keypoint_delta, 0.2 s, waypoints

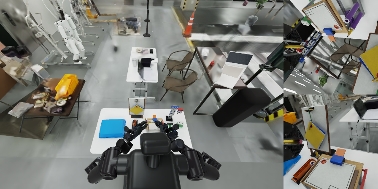R 167 1091 495, -43 57 69, 13 80 -58, 8. L 65 1097 485, 67 36 65, -14 -80 58, 25. Camera 1420, 1 79 62, 100 -2 0

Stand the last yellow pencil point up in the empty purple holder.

R500500500502506496500493506 L502502503500495503501503497
